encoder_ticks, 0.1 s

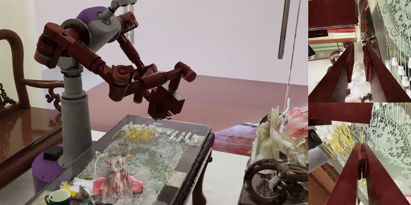R joints 17 82 24 -71 76 100 -2, 420 -56 168, -31 13 -94, 80 -49 -34, 0. L joints 17 69 -2 -100 49 46 3, 436 -13 155, 78 -57 -27, -22 16 -96, 12. Camera 959 -1676 866, -32 88 -34, 94 34 0
2238,2977,2318,1244,2914,3190,2029,0,2246,2831,2020,912,2605,2570,2079,12

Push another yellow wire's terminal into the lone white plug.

2239,2986,2322,1263,2913,3181,2013,0,2246,2831,2022,911,2606,2566,2080,0
